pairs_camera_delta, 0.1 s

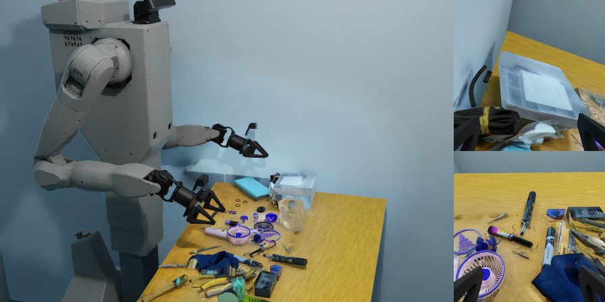R -32 205 1623, 87 47 -15, -34 35 -87, 89. L 150 16 2041, 89 42 -17, -20 4 -98, 89. Camera 883, 0 -94 -34

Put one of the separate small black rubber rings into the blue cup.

R: position x=+0 y=+0 z=+0 | L: position x=+31 y=-32 z=-20 rotation rx=-1.5 ry=+1.4 rz=-3.9 grip=-1
